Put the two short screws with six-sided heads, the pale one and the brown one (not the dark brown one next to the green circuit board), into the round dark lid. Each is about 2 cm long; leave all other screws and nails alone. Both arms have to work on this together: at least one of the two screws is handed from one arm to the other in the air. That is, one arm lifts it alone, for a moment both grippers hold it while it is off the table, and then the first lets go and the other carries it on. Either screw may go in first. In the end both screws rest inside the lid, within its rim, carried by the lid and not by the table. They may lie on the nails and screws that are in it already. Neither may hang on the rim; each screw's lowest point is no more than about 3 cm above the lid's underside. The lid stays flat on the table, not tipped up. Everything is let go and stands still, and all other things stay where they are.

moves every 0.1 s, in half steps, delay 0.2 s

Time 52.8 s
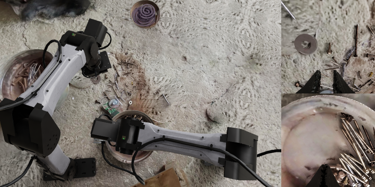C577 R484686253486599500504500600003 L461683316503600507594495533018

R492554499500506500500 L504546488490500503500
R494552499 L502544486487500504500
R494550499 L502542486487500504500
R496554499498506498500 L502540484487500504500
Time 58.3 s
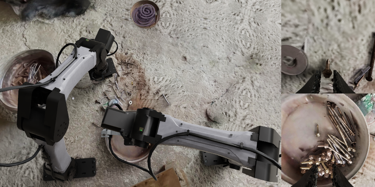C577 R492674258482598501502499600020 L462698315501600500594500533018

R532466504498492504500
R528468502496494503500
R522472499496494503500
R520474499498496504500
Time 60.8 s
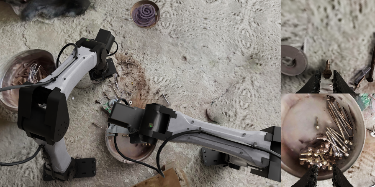C577 R495670259481598499498501600020 L462699315500600499594500533018

R504496501
hold
hold
hold
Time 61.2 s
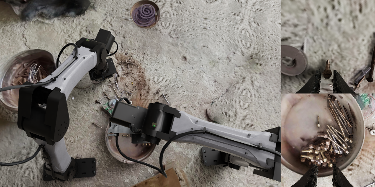C577 R496669259480598499498501600020 L462699315500600499594500533018

L500502500
L500508500
L500510500
L500514500
L500512500
L500510498
L500508498
L501508496
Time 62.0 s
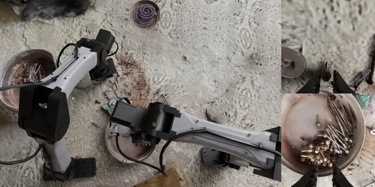C577 R496669259480598499498501600020 L462699315501600500594500533018

L499508496
L499508496
L499508496
L499508496
L499508496
L497508496
L497508496
L497508494
L497508494
L497508494
L497508494
L497508494
L499506496
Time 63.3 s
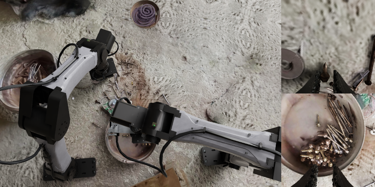C577 R496669259480598499498501600020 L463700315501600500594499533018

hold
hold
hold
L500502500500500500495
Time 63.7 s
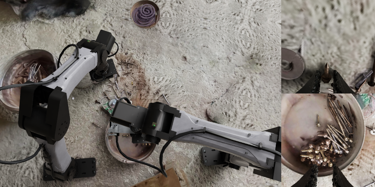C577 R496669259480598499498501600020 L463700315501600500594500533018

L498502500500500500495
L498502500500500500492
L498500498500500502494
L498500498500500502495
L498500498500500500495
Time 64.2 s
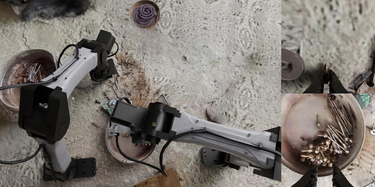C577 R496669259480598499498501600020 L463700315501600500594499533005

hold
hold
hold
L500500498500500500505
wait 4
L498470498
L500440498
L500412498
L500384502
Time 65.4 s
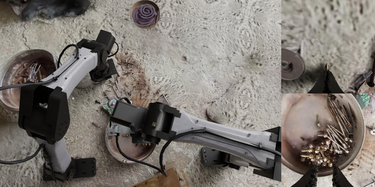C577 R496669259480598499498501600020 L462700315500600499594500533003

L501396504
L499420496
L495442489
L497450494
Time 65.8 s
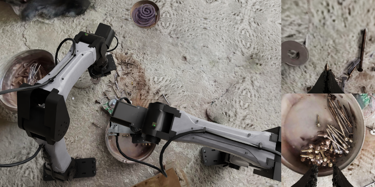C577 R496669259480598499498501600020 L463692316500600499594500533003

L500452498
L500452502
L502452502506500499500
L502452502506500499500
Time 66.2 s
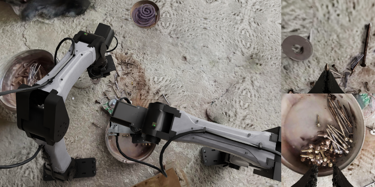C577 R496669259480598499498501600020 L462692314499600497594502533003

L502452502506500499500
L501452504506500497500
L501452504506500497500
L501456506506500497500
L499460504506500499500
L499464504506500499500
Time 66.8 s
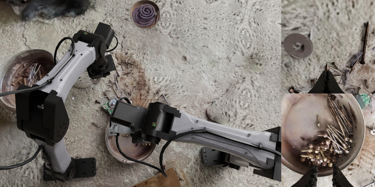C577 R496669259480598499498501600020 L462690314499600497594502533003

L499464504506500499500
L501464504506500497500
L501464504506500497500
L501464504506500497500
L501464506506500497500
L499464506506500499500
L501468506506500499500
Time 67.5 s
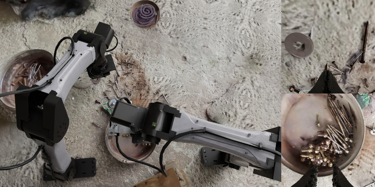C577 R496669259480598499498501600020 L462690314499600497594502533003

L499476504
L500480502
L500480502
L500480502
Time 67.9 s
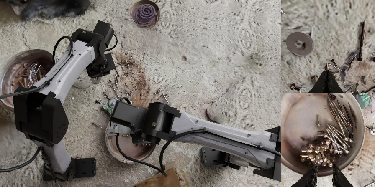C577 R496669259480598499498501600020 L463688315500600498594501533003

R501498510499500504500 L506476501511508495500
R503496521499498510500 L512472500517518492500
R505492537497494520500 L521470497524530487500
R506490545496490528500 L526474499530540486500
R502488549495486536500 L532478504535546482500
R494486550497484540500 L535478509539550481500
